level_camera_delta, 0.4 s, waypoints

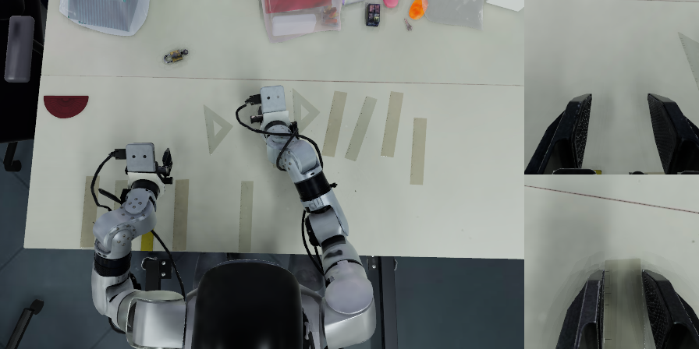R 33 846 274, -11 71 70, 99 0 16, 27. L -207 789 154, 0 63 77, 100 0 0, 41. Camera 857, 2 99 14, 100 -2 0

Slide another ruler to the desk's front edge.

R502506475498503499496 L500500500500500500501
